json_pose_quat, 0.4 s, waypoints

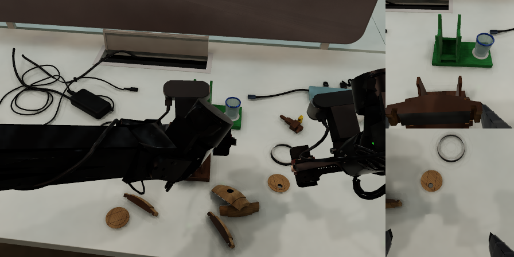R 329 -241 149, 45 13 -88, 27 -96 0, 88. L 413 3 126, 84 3 -54, 4 -100 1, 80. Camera -37 -53 611, 68 7 -73, 11 -99 0
{"right": {"position": [0.329, -0.241, 0.149], "rotation": [0.032, -0.961, -0.133, -0.239], "gripper": 0.088}, "left": {"position": [0.413, 0.003, 0.126], "rotation": [0.006, -0.877, -0.020, -0.480], "gripper": 0.080}}

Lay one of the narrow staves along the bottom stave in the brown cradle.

{"right": {"position": [0.329, -0.241, 0.150], "rotation": [0.032, -0.961, -0.132, -0.240]}, "left": {"position": [0.421, 0.003, 0.119], "rotation": [0.006, -0.878, -0.019, -0.479], "gripper": 0.068}}
